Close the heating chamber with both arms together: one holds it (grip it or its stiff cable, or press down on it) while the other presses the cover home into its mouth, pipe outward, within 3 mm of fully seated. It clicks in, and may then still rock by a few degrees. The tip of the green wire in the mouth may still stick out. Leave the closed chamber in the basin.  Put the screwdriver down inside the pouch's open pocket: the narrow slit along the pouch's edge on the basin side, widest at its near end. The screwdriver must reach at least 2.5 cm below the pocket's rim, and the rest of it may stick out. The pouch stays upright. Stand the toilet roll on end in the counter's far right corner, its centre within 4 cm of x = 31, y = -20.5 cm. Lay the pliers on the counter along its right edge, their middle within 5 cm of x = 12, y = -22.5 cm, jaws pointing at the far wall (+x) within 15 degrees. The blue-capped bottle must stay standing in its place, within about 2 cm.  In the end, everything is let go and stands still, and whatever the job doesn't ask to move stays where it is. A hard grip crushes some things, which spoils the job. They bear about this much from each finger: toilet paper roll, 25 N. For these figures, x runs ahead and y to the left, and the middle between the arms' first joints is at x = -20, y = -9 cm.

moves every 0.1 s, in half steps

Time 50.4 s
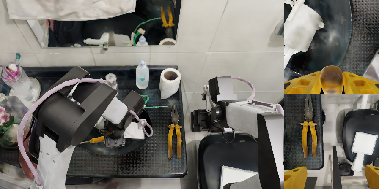C564 R552711327499597526600501501071 L474733325484598508514510401024

L493432598519450475490
L489428601519450475490
L484430599518448477490
L480432598518448477490
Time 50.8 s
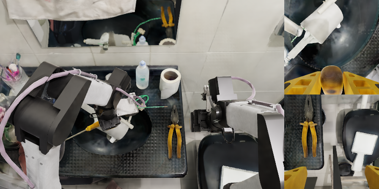C564 R552711327499597526600501501071 L470723338491599512540514409024

L473436593519448475490
L468438591520448476490
L463440586520448476490
L460444583518450477490
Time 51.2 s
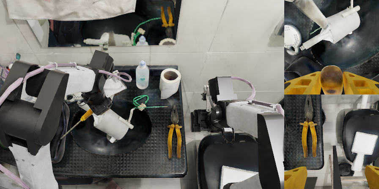C564 R552711327499597526600501501071 L463715348496598517563515424024

L476456566514464482490
L470458563516464483490
L460458566516460481490
L445454573520452478490
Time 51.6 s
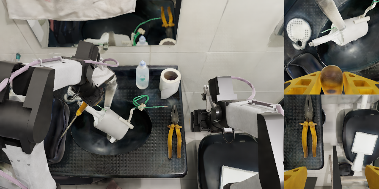C564 R552711327499597526600501501071 L456711354500598520578513439024

L434452577522448479490
L431454574522450479490
L431454576523454479490
L448460565520464482490
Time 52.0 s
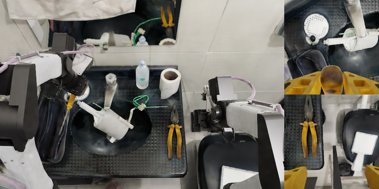C564 R552711327499597526600501501071 L444708361501596526592509462024

L445460566520464482490
L438460568520462482490
L446464564519468484490
L443474555519466486490
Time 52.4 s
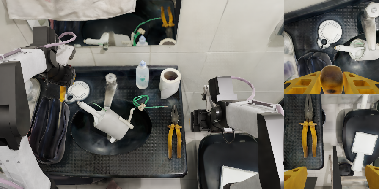C564 R552711327499597526600501501071 L435703367502594533598505479024

L445486547517466485490
L455510521513474488490
L465534495510482491490
L484562470499492493490
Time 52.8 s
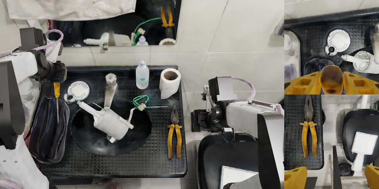C564 R552711327499597526600501501071 L429705369501591541600503491024

L493578454490496494490
L492576467491498496490
L490584466486498497490
L490594459482498497490
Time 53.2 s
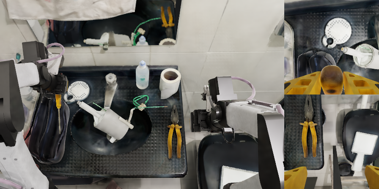C564 R552711327499597526600501501071 L428713363502593538600501492024

L490592459481500499490
L492568473486500498490
L491562475485500500490
L489558478487500501490
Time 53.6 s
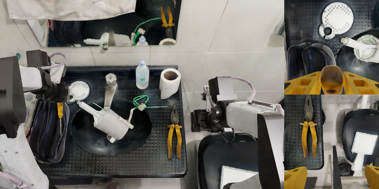C564 R552711327499597526600501501071 L428722359503595531600500492024

L487560478484500502490
L487548484488500502490
L486542488490498503490
L487538490490498503490
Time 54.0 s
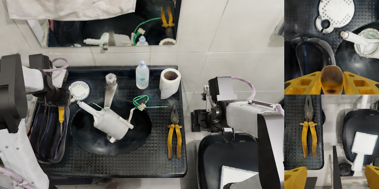C564 R552711327499597526600501501071 L429726357503596526600499492024

L485542490490498503490
L485542490490498503490
L486538492492498503490
L485536494492498503490
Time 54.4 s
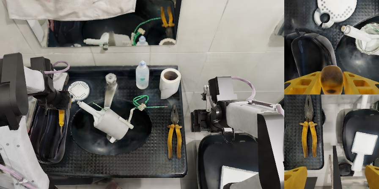C564 R552711327499597526600501501071 L428729354503597523600499492024

L486536497493498501490
L487530499495498502490
L486524503
L486520507
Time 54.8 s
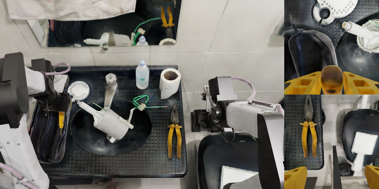C564 R552711327499597526600501501071 L428731353503598521600499492024

L487520506
L487520506
L487520506
L490514509
L494504510
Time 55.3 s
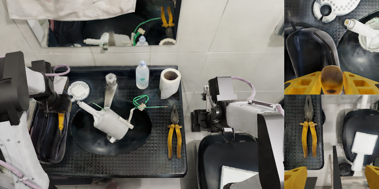C564 R552711327499597526600501501071 L427734353502598519600499492024

L496498511
L495498507
L497500503
hold
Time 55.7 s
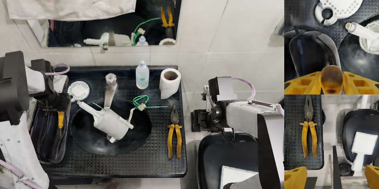C564 R552711327499597526600501501071 L427733354502598520600500492024

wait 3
L500500500500500500514
L500500500500500500514
L500500500500500500512
hold
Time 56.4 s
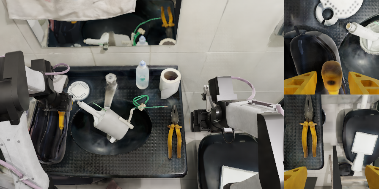C564 R552711327499597526600501501071 L427733354502598520600500492036

hold
hold
L499472491
L499444487
L500410485500500500506
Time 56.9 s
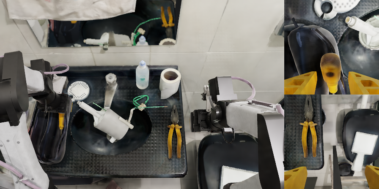C564 R552711327499597526600501501071 L427731352502599517600499493038

L499378493508502501506
L499364491510502502510
L500362485508502501507
L500362483506502500511
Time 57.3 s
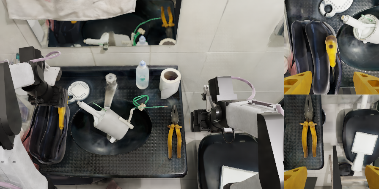C564 R552711327499597526600501501071 L427714349502599517600499493048

L499360491508502501508
L499396508512502503500
L499436513512502503500
L500472504506502500500
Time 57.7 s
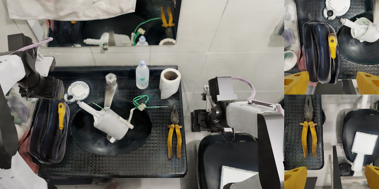C564 R552711327499597526600501501071 L426698349502598519600500493056

L503484497
L503484499
L503484499
L503484499
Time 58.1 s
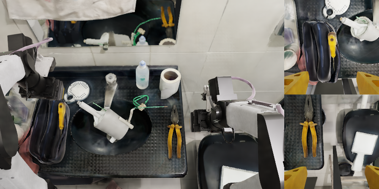C564 R552711327499597526600501501071 L426697348502598519600500493056

L502486501
L502492501
hold
hold
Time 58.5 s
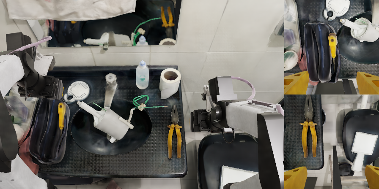C564 R552711327499597526600501501071 L426696349501598520600500492056

hold
hold
hold
hold
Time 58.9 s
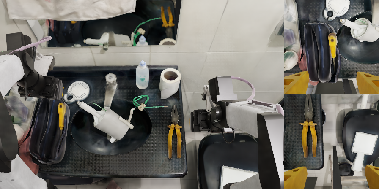C564 R552711327499597526600501501071 L426696348501598520600500492056

hold
hold
hold
hold
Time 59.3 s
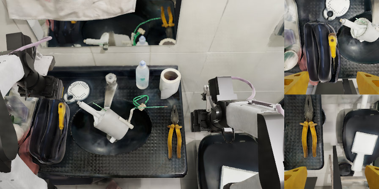C564 R552711327499597526600501501071 L426696348501598520600500492056

hold
hold
hold
hold
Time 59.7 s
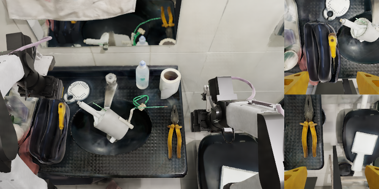C564 R552711327499597526600501501071 L426696348501598520600500492056

done
